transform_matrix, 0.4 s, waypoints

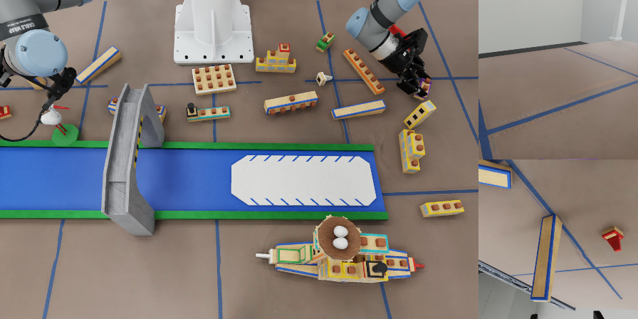R 270 -497 187, -51 -64 -58, 84 -51 -18, 57. L 275 660 35, 47 78 -42, 86 -52 0, 64. Camera 845 -9 791, -42 7 -91, 8 100 5
right matrix: 0.182 0.842 -0.508 0.270 0.578 -0.509 -0.638 -0.497 -0.796 -0.177 -0.579 0.187; gripper: 0.057
left matrix: 0.218 0.857 0.467 0.275 0.363 -0.516 0.776 0.660 0.906 0.000 -0.423 0.035; gripper: 0.064

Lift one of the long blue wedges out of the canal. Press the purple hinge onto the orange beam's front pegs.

right matrix: 0.153 0.949 -0.277 0.214 0.581 -0.313 -0.751 -0.479 -0.799 -0.046 -0.600 0.173
left matrix: 0.217 0.855 0.471 0.275 0.355 -0.519 0.778 0.659 0.909 -0.002 -0.416 0.027; gripper: 0.024
